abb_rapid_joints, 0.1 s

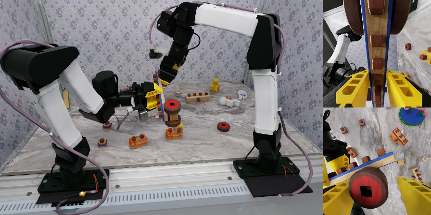R joints 45 105 112 -79 -5 -22, 271 -10 231, 16 28 -95, 92 -39 4, 79. L joints -32 81 16 74 61 94, 173 32 202, -4 -100 7, 20 -7 -98, 31. Camera -441 78 510, 86 -8 -50, -9 -100 0
T_ROB_R: MoveAbsJ [44.7,105.4,112.3,-78.9,-5.2,-21.5], vmax, fine, tool0;
T_ROB_R: g_MoveTo 78.9;
T_ROB_L: MoveAbsJ [-31.6,81.1,15.7,74.2,60.7,93.7], vmax, fine, tool0;
T_ROB_L: g_MoveTo 31.2;

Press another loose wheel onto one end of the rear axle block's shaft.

T_ROB_R: MoveAbsJ [41.2,100.8,114.1,-84.8,-4.6,-15.6], vmax, fine, tool0;
T_ROB_R: g_MoveTo 79.4;
T_ROB_L: MoveAbsJ [-31.6,82.1,15.1,67.0,60.0,88.8], vmax, fine, tool0;
T_ROB_L: g_MoveTo 0.0;
